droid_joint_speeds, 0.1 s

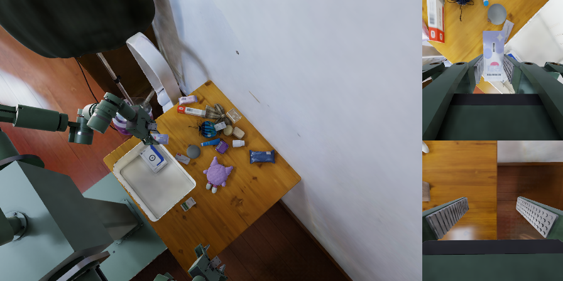R joints 122 -87 72 135 16 -147 -150, 313 -424 97, 30 1 -95, 1 -100 -1, 85. L joints -129 -112 136 -100 -21 128 -23, 422 98 145, 11 -18 -98, -67 -74 6, 34. Camera 391 -299 1239, 18 21 -96, 77 -64 0

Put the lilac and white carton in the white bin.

[0.00, 0.00, 0.00, 0.00, 0.00, 0.00, 0.00, 0.00, 0.35, -0.08, 0.28, -0.79, -0.35, 0.51, 0.15, 0.61]
